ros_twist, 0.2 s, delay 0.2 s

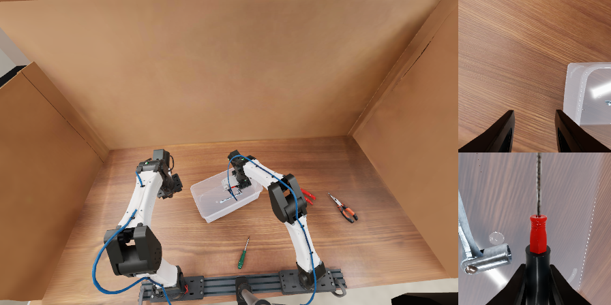R 433 -27 26, 17 7 -98, 92 35 19, 18. L 336 271 169, 17 1 -99, 41 -91 6, 36. Camera -48 27 900, 63 -1 -78, -5 -100 -3

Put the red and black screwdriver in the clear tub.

right_twist: {linear: {x: 0.001, y: -0.002, z: -0.019}, angular: {x: 0.01, y: -0.01, z: 0.01}}
right_gripper: {position: 0.000}
left_twist: {linear: {x: 0.000, y: 0.000, z: 0.000}, angular: {x: 0.00, y: 0.00, z: 0.00}}
left_gripper: {position: 0.036}
